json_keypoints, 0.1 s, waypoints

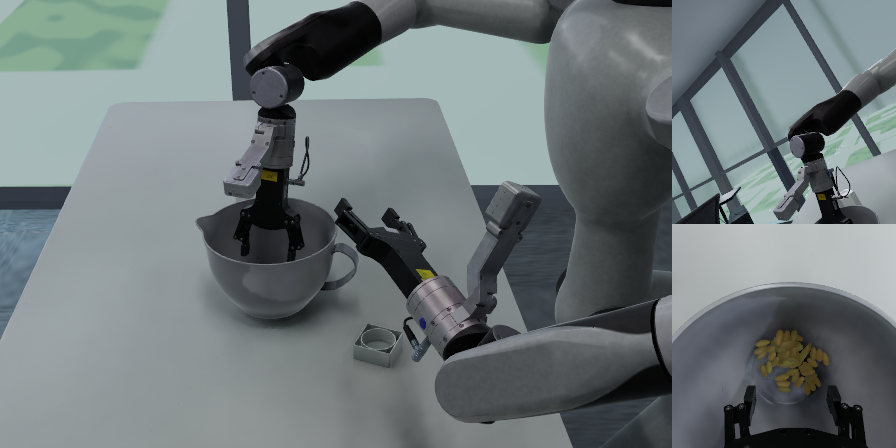R 486 -117 98, 10 23 -97, 94 -34 1, 68. L 355 155 308, 40 -89 22, -77 -46 -44, 68. Camera 437 1034 806, -4 -87 -50, -100 5 0
{"right": {"points": [474.2, -144.2, 214.3, 444.4, -101.5, 97.5, 527.4, -131.7, 98.7]}, "left": {"points": [307.2, 261.8, 281.7, 321.5, 134.9, 288.2, 389.4, 175.2, 327.3]}}

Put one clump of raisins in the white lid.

{"right": {"points": [475.0, -138.4, 184.5, 440.5, -102.6, 66.5, 525.4, -130.4, 67.1]}, "left": {"points": [307.2, 261.6, 280.9, 321.1, 134.5, 288.0, 389.9, 175.7, 327.5]}}
